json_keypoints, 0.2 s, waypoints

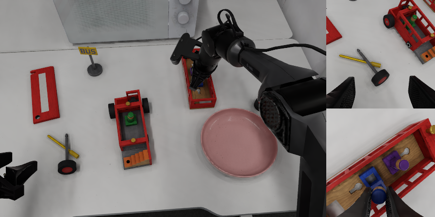R 510 -201 80, 37 1 -93, 80 -51 31, 15. L 216 224 178, 63 -40 -67, -42 -90 15, 59. Camera 0 -54 693, 53 -4 -85, -7 -100 0
{"right": {"points": [465.3, -202.8, 191.2, 496.0, -192.1, 74.3, 524.3, -210.3, 85.5]}, "left": {"points": [140.4, 272.7, 257.8, 199.1, 188.8, 183.7, 232.4, 259.6, 172.2]}}

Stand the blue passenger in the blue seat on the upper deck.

{"right": {"points": [464.5, -200.9, 181.4, 498.9, -191.6, 65.9, 522.9, -206.9, 75.7]}, "left": {"points": [140.7, 272.6, 258.0, 199.1, 188.3, 184.0, 232.8, 259.9, 172.3]}}
